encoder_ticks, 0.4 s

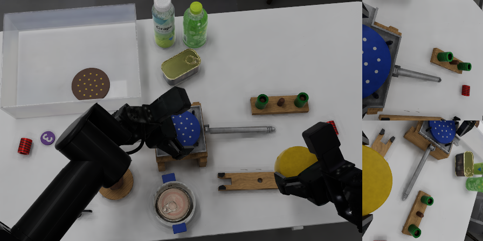R joints -21 -68 34 -123 -83 52 -23, 418 -227 169, 50 29 -82, 50 -86 0, 88. L joints -41 17 -51 -71 8 35 -44, 536 -5 80, 21 -64 -74, -95 -31 1, 106. Camera 217 14 1034, 33 -1 -94, -3 -100 0
1806,1275,2438,646,1105,2645,1786,88,1578,2242,1470,1241,2137,2448,1550,106

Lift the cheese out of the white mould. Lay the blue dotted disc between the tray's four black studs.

1806,1275,2438,646,1105,2645,1787,78,1592,2279,1491,1126,2152,2535,1556,107
